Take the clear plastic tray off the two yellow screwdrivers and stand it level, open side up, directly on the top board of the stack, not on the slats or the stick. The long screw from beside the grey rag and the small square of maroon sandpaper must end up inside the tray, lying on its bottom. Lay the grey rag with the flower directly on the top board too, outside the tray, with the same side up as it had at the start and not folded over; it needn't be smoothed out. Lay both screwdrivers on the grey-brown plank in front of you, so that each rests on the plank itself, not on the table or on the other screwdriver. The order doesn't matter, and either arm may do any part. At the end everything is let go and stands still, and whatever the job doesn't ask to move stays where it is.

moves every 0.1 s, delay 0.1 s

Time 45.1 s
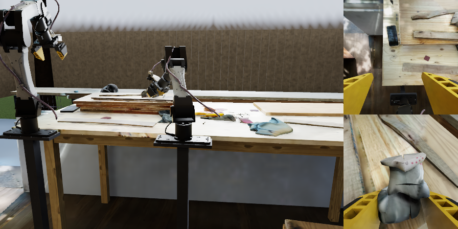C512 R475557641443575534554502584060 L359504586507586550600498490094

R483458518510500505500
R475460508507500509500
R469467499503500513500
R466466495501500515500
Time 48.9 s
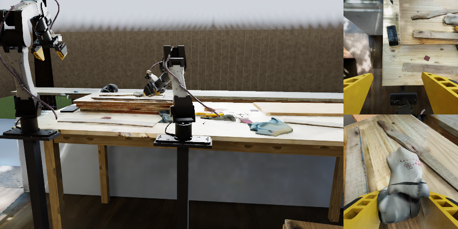C512 R469556642435568535553507584060 L359504586507586550600498490094

R512485500505500499500
R512484500505500499500
R512486500504500499500
R513488499504501500500
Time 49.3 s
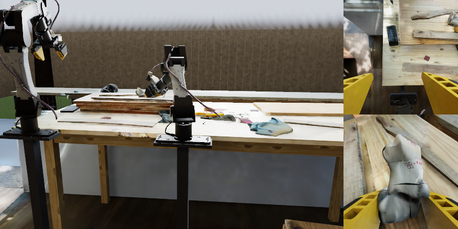C512 R471558641435567536553506585060 L359504586507586550600498490094

R514491499503501500500
R514491499
R513491500
R512491500
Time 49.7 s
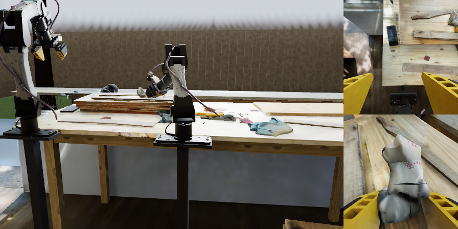C512 R472558641435567537553504585060 L359504586507586550600498490094

R511491500502501499514
R511491500502501499507
R511491499
R508491499
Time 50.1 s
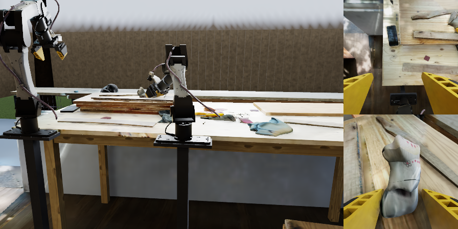C512 R474558641435567537553504585068 L359504586507586550600498490094

R504492500
R501492500
R499493500
R499494500
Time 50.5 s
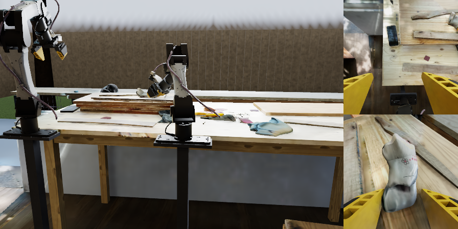C512 R475556641436567538554503584068 L359504586507586550600498490094

R499497500
hold
hold
hold
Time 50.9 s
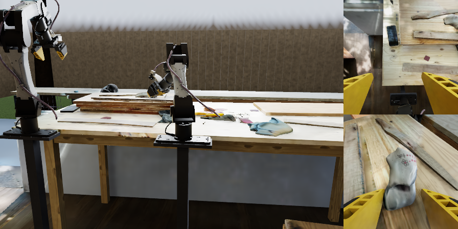C512 R475555641436566539553502584068 L359504586507586550600498490094

R498485505503500501500
R498470510506500501500
R498459511507500501500
R498452511508500501500
R507467497504505500500
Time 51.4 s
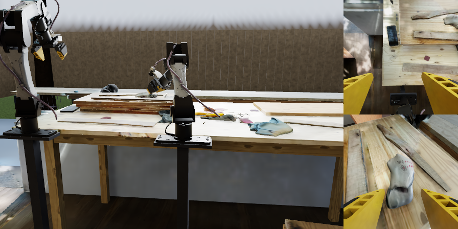C512 R475549642436565540554501584068 L359504586507586550600498490094

R516480485501510500500
R524491475497515500500
R530498472494518500500
R533504473493520500500
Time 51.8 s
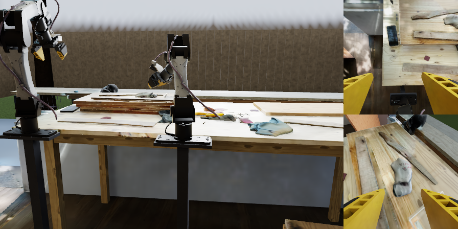C512 R480541635441565548561497579068 L359504586507586550600498490094

R533506473493520500500
R532506473493520500500
R531504474493520501500
R531503474494520501500
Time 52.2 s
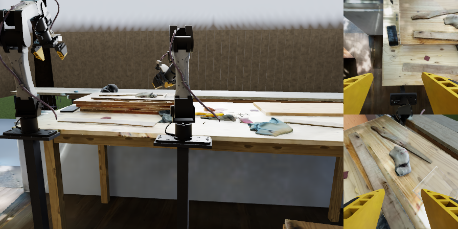C512 R488541625450568553573500569068 L359504586507586550600498490094

R531504474494520501500
R532505474494520500500
R532505474494521500500
R532507474494521500500
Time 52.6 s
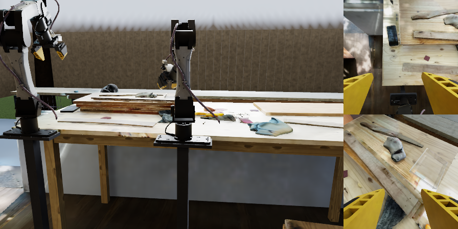C512 R497541614460572557584503555068 L359504586507586550600498490094

R532508474494521500500
R532510474494520500500
R532512474494520500500
R532514474494520500490
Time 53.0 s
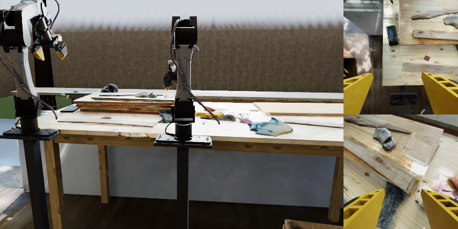C512 R508542603473575560593504537068 L359504586507586550600498490094

R531516473494520500490
R531518473494520500489
R531519473494520500494
R531519473494519500491
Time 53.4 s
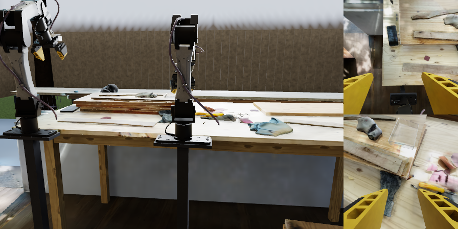C512 R515545593483578560598504522054 L359504586507586550600498490094

R531519473495519500493
R530519472495519500491
R530520472494519500494
R530520473494520500490
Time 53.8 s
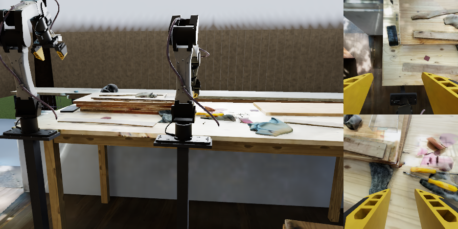C512 R524549583494581558600504505042 L359504586507586550600498490094

R530522472494521500492
R528526472494519500494
R527527473495518500500
R519520483496512500500
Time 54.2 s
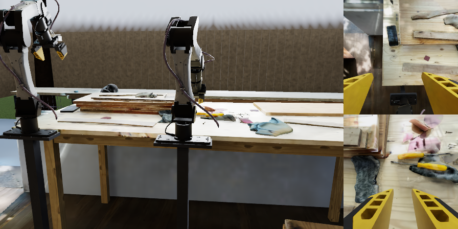C512 R532555574505584555599503487033 L359504586507586550600498490094

R517520486497510500500
R515520489497509500500
R515523486496510500500
R511518490497508500500
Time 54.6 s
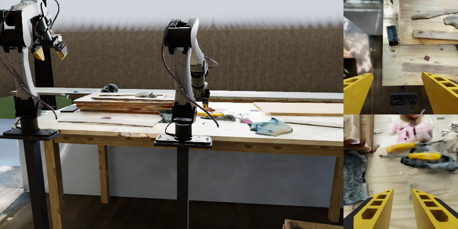C512 R537560569510585552598502478032 L359504586507586550600498490094

R509517493498507501500
R508517495498506501500
R507518494497505501500
R506518494497505501500
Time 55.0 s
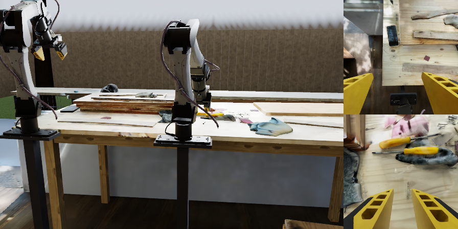C512 R539563566513585552597501474032 L359504586507586550600498490094

R506519494497505501500
R506519494496505501500
R506520493495505502500
R505519494496505502500
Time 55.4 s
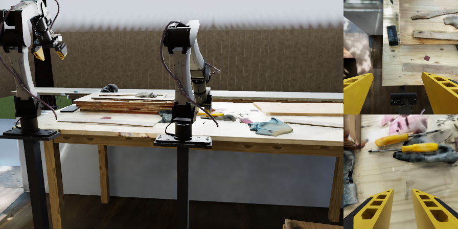C512 R540566565514585551596501473032 L359504586507586550600498490094

R504516495496504501500
R503513496496504501500
R503512497497504501500
R503511497497503502500
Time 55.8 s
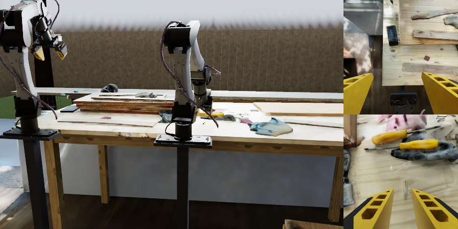C512 R541567565514585551596501472032 L359504586507586550600498490094

R502512497497503502500
R502509497497503501500
R501505499
hold
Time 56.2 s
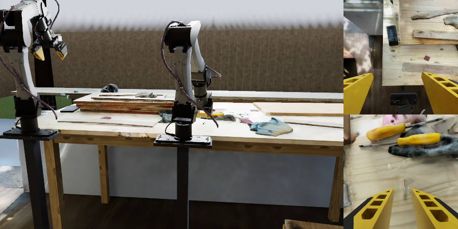C512 R541569564514586548595501469032 L359504586507586550600498490094

hold
hold
hold
R499506497498499501500
R499511494497499502500
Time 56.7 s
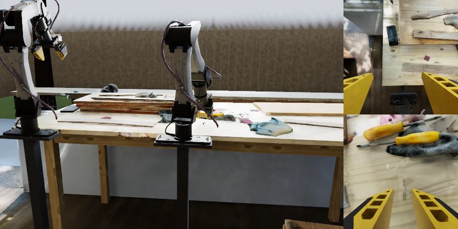C512 R541570564515587548595501468032 L359504586507586550600498490094

R498515492496499502500
R498513492497499502500
R500511496
R501509500500499500500
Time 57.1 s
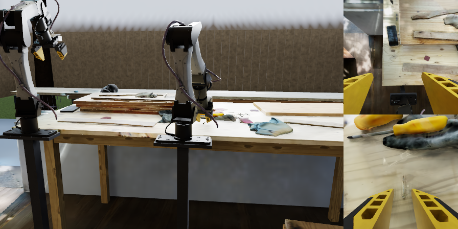C512 R541574562514588545595501467032 L359504586507586550600498490094

R501507501
R500507500501498500500
R500506501
R500506501501498500500
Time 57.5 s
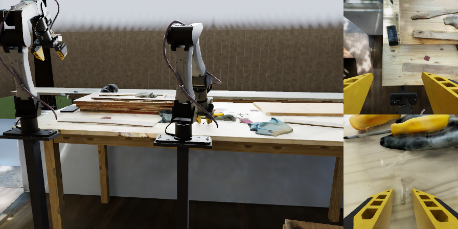C512 R542576563515587547594501467032 L359504586507586550600498490094

R500506501501498500500
R499506498
R498506496
R497506495498498501500
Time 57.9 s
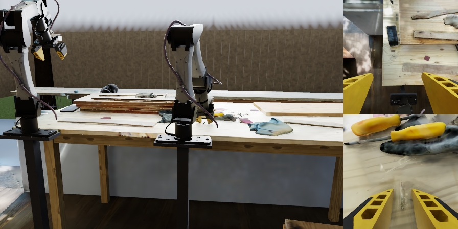C512 R543576565517585550594501467032 L359504586507586550600498490094

R497506495498498501500
R497506494498498501500
R497506494497498501500
R497506494497498501500
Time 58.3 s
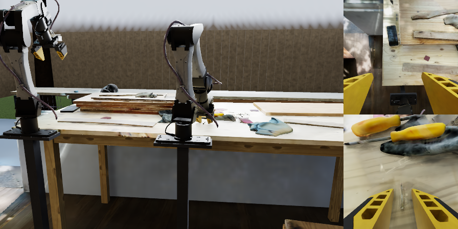C512 R543576565517585550594501467032 L359504586507586550600498490094

R497506495497498501500
R497506495497498501500
R497506495
R497504495498499501467
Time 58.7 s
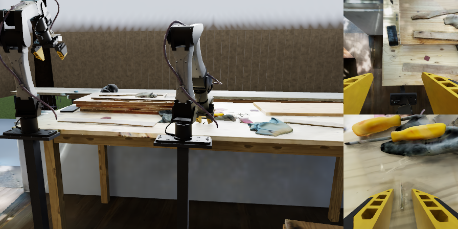C512 R543576565516585550595501468032 L359504586507586550600498490094

R497503495498499501467
R500486501501500499490
R503469508505500498500
R502462505502500499500
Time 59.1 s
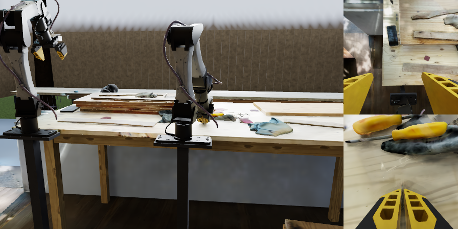C512 R542575564515586548595501468003 L359504586507586550600498490094

R501457504501500500500
R504460511505500498497
R507467517509500496497
R507475517508500497497
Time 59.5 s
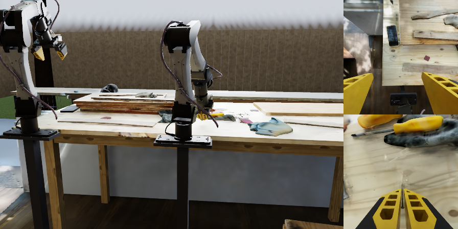C512 R541570560513590542595502468003 L359504586507586550600498490094

R506478515507500497497
R506478515507500497497
R506478515507500497497
R505482512506500497497
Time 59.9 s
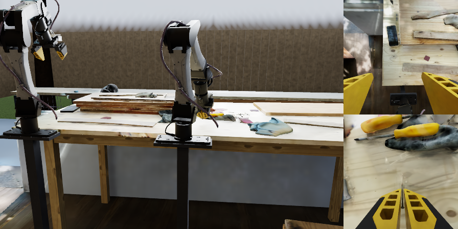C512 R542567562514588545595501468003 L359504586507586550600498490094

R503489507504500498497
R501496503
R500498502
R500498502
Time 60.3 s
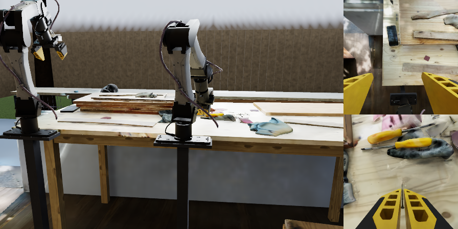C512 R542565563515587548595501469003 L359504586507586550600498490094

R500498501
hold
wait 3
R497488508
R494476515501499500497
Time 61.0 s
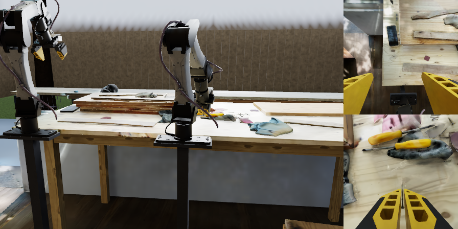C512 R542564564515586548595501469003 L359504586507586550600498490094

R491468523
R490469524501500500497
R488475526500501501498
R487483527499501501498
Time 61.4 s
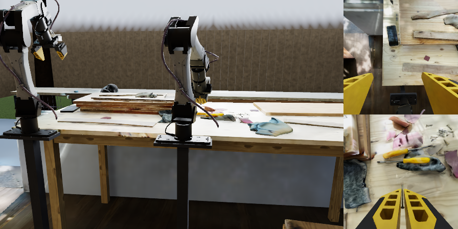C512 R539552572514584552596501473003 L359504586507586550600498490094

R486491530498500501498
R485495531498500501498
R485501533498500500497
R484505533498500500498
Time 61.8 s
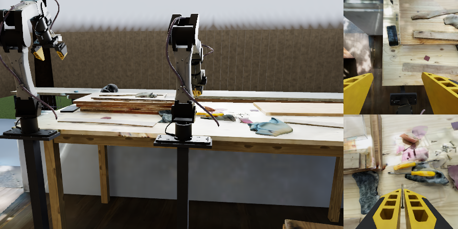C512 R534545584512583555597502476003 L359504586507586550600498490094

R484508534498500500498
R485508536499500500498
R485508538500500500497
R485509537
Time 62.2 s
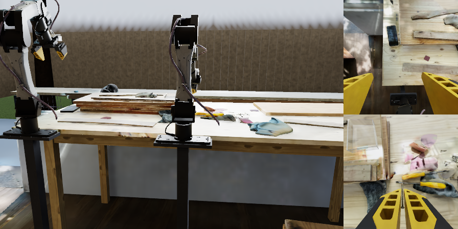C512 R528545596510583556598502480003 L359504586507586550600498490094

R484509537499500500497
R484509537500500499497
R484510537500500499497
R484511537499499499497
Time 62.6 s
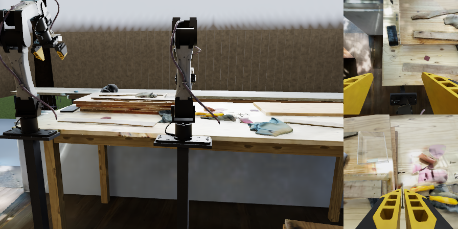C512 R522545609509581558598502483003 L359504586507586550600498490094

R484511537499499499497
R484512537499499499497
R483513535
R483515535498499500497
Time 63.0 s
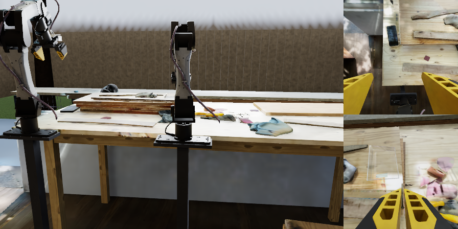C512 R517544624507579561599502486003 L359504586507586550600498490094

R483516535498499499497
R483517535498499499497
R483518535498499499497
R483518535498498499497
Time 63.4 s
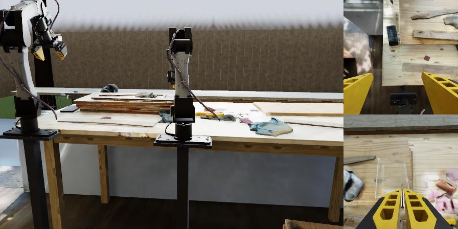C512 R511543637506577563599502489003 L359504586507586550600498490094

R489518522497499499497
R490521519497500499497
R490522518496500499497
R489523521497499499497
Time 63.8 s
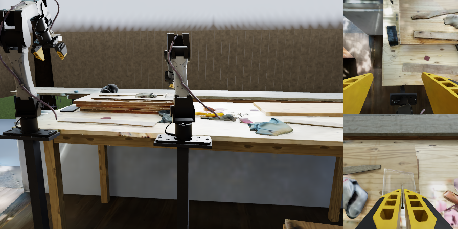C512 R507543647504576565600502491003 L359504586507586550600498490094

R491524513496500499497
R494528506496500499497
R496530502496500499497
R497531502496501499497
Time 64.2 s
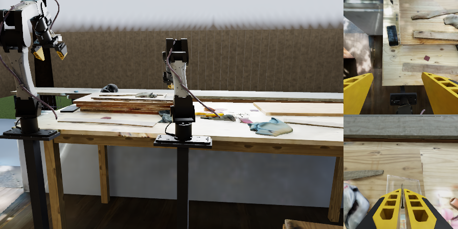C512 R505545651503575566600502493003 L359504586507586550600498490094

R497534501495501499497
R497537500494500499497
R497536500494501499497
R497535500495501499497
